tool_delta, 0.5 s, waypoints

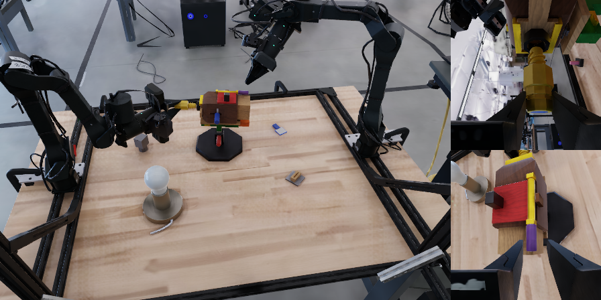R 70 498 833, -55 77 -33, 1 40 92, 22. L -150 562 795, 73 3 69, -4 100 0, 22. Camera 726, 0 69 73, 100 0 0

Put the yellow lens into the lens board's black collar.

R500500500500500500501 L505500505500500500478
